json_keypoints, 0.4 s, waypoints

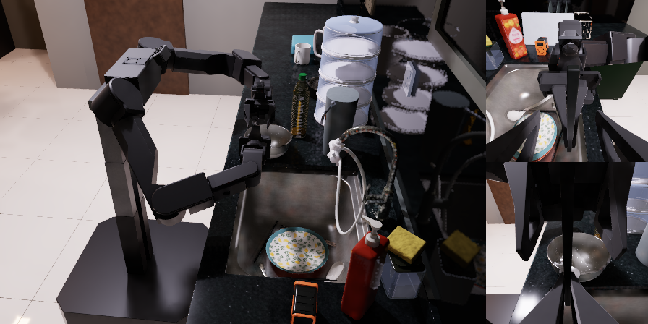R 430 -101 166, -1 99 -17, 100 0 -1, 6. L 433 -97 214, 0 -96 -29, -100 0 1, 60. Camera 520 -1363 932, -9 82 -56, 99 11 0
{"right": {"points": [430.7, -219.2, 186.5, 417.2, -101.0, 166.2, 442.9, -100.9, 165.9]}, "left": {"points": [432.5, 18.2, 248.9, 392.9, -96.9, 214.4, 472.7, -96.5, 213.9]}}

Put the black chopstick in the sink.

{"right": {"points": [454.2, -270.0, 165.7, 446.8, -164.8, 107.7, 466.6, -166.3, 105.9]}, "left": {"points": [431.2, 54.6, 273.0, 391.1, -50.9, 215.8, 470.9, -50.5, 214.8]}}
